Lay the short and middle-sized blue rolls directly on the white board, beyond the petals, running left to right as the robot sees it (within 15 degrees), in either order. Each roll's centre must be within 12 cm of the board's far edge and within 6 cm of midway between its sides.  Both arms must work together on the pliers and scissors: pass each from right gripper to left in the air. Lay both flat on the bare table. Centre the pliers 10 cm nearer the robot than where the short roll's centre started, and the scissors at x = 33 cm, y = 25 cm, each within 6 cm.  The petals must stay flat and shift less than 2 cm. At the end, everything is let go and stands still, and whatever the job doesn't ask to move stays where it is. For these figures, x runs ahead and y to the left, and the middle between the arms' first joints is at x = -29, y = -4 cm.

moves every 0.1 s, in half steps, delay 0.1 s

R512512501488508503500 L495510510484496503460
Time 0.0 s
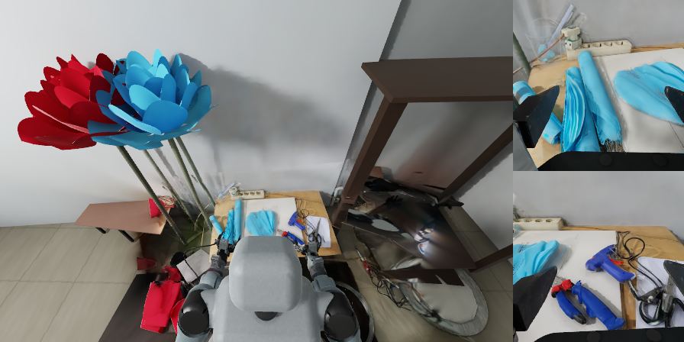C547 R559779387488526596599497513102e584751227 L458776392522525594597499478102e423754232

R524526502478518504500 L490518523468492506460
R529518506478522504500 L492502533471490508470
R524518504476520506500 L493500535471490508489e446538604
R522518504476520506500e499530540 L494504533468490506500e314482667
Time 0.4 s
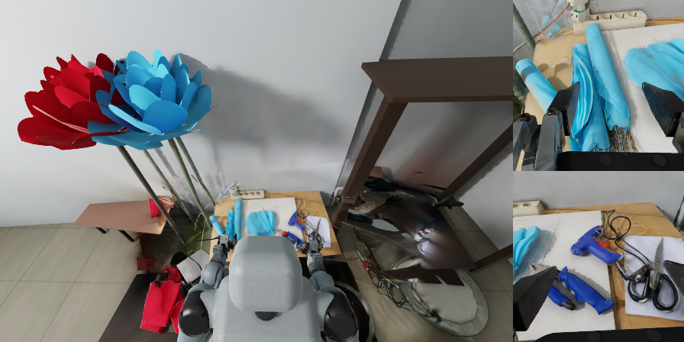C547 R565786387500544590600501499102e580756231 L455783396513551585599498486062e417759247

R527518506476520506500e506532548 L493504535469494510500
R523520506476518504500 L490520529461492513500e317416729
R525518508478520506500 L478526530455490517500e373418726
R525520508476518504500e622494595 L470526532453488520500e424424712
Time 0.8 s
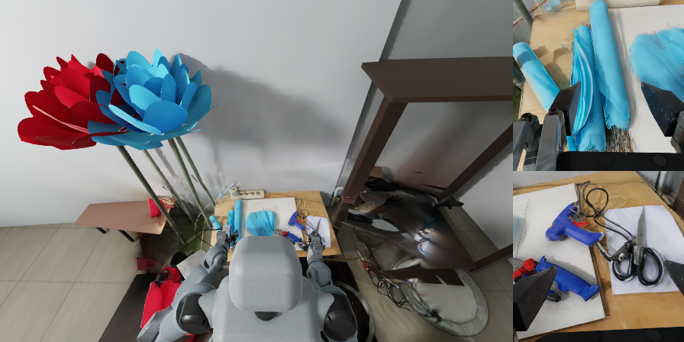C547 R570791387511560579598506482102e584761243 L456786401508568573600498491062e392752279

R529524506474518500500e608490600 L467520539455488519500e462434691
R527520508480516500500 L471512540463490517500e490446653
R521516506484514501500 L477504540475492512500
R516516505484512503500e526500556 L486508527481494508500
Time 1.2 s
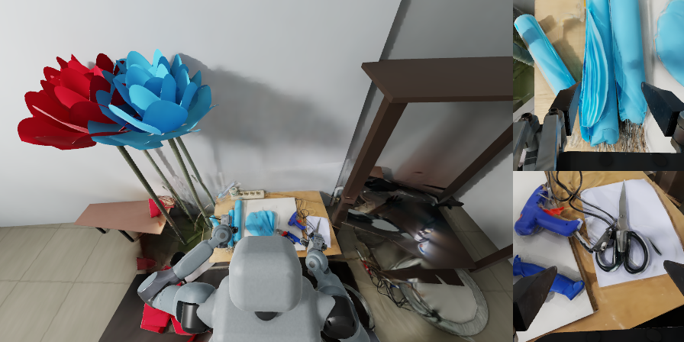C547 R575796387519573566595503469102e599760258 L451790406496586551600507497062e386742309

R510508505492506501500e537488541 L493504519490496503500e498472546
R512504505494504498500 L493502515492496503500e495468540
R508512499490506501500 L491506511488496505500
R510510503492508501500e521494537 L491504515488496505500
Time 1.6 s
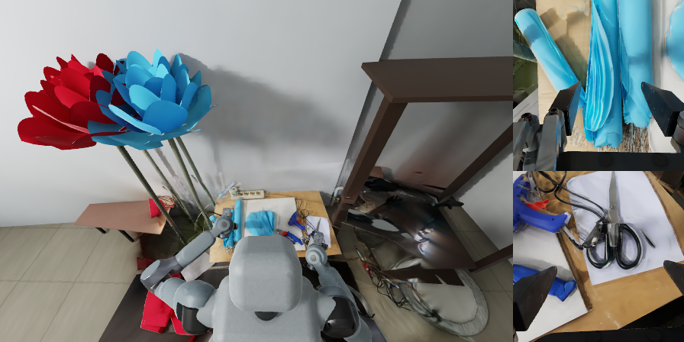C547 R577798387521577560594502465102e603760265 L450792408493590544600508499062e386737319

R512510503492508503500e535484541 L495506514486496503500e494446553
R516508503490508501500 L489504515486496505500e492436555
R510506503492506501500 L487500515492496505500
R504502504e522486520 L493500509
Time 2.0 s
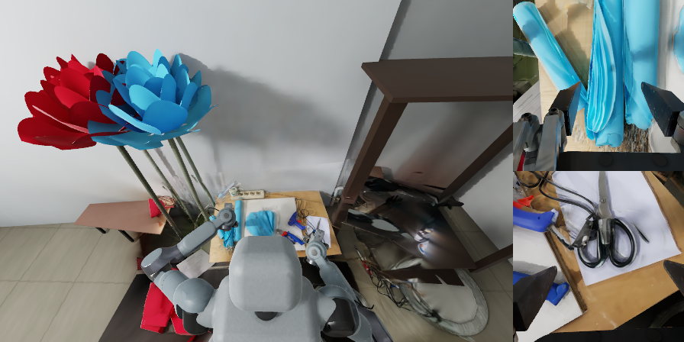C547 R579800387523581554592501460102e606759272 L449793410490593534599511501062e386729328

Re527482512 Le498488506
R504500502 Le496490506
L496498502
hold
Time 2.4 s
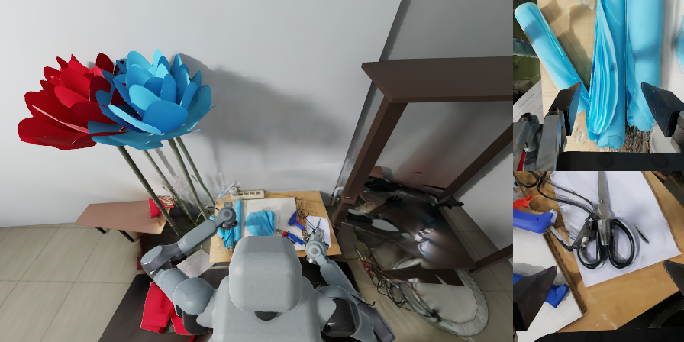C547 R579800387523581553591501460102e608758274 L449793410490593534599511501062e386728329

hold
hold
hold
hold
hold
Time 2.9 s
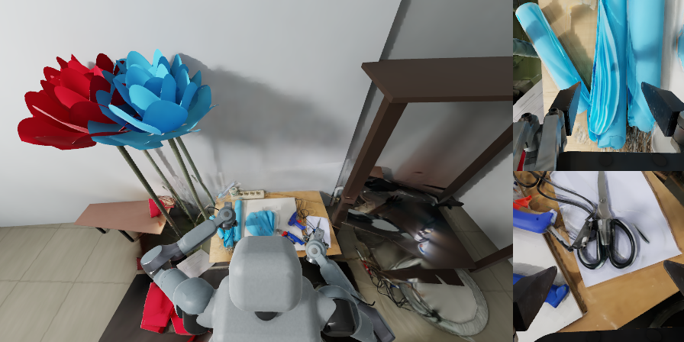C547 R579800387523581553591501460102e608758274 L449793410489593534599511501062e386727329

hold
L494530502
L490554505500502500500
L488554497e492488499
L492542503e493478509
L491532513
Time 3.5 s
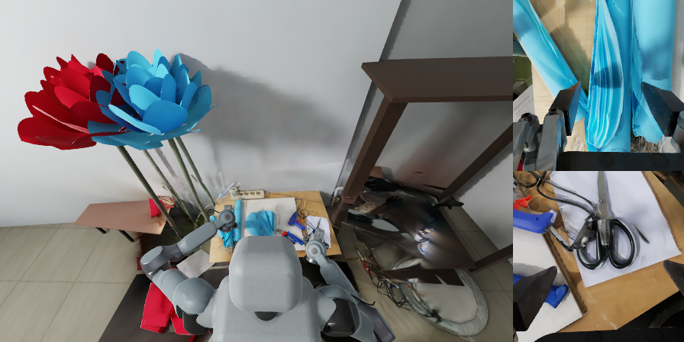C547 R579800387523581553591501459102e608758274 L448802411490594534599510500062e385727328

L493532511
L497528508e499482514
L498524504e497472518
L492514507
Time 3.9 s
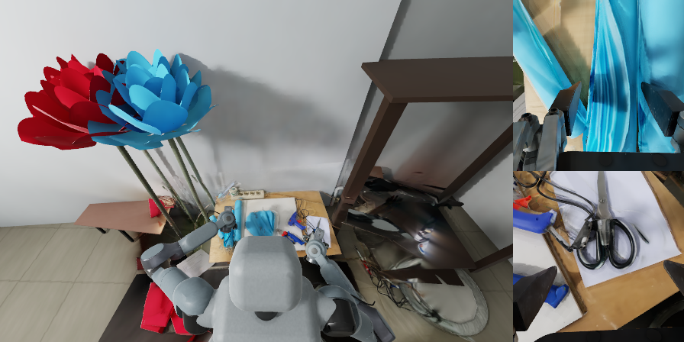C547 R579800387523581553591501459102e608758274 L447808413490593534599510500062e385725330

L496512506
L498512506
L500514504e501476518
L500518504e500470520
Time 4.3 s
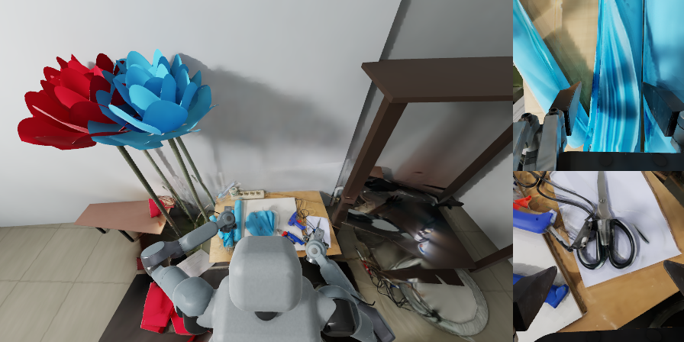C547 R579800387523581553591501459102e608758274 L446810415490593534599511501062e385723332

L500508502500502500460
L502504500500502500460
L500500500500500502460
L500500500500500502460
